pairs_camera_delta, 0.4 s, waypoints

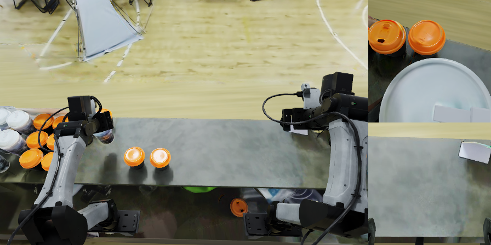R 381 -1 702, 3 12 99, 100 -1 -3, 98. L -342 -1 817, -18 -10 98, 96 -25 15, 86. Camera 890, -2 -56 -83

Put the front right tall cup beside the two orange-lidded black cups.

R: position x=+0 y=+0 z=+0 rotation rx=+0.1 ry=+0.0 rz=+0.0 | L: position x=+156 y=+11 z=+45 rotation rx=+1.1 ry=+5.7 rz=+9.3 grip=-1
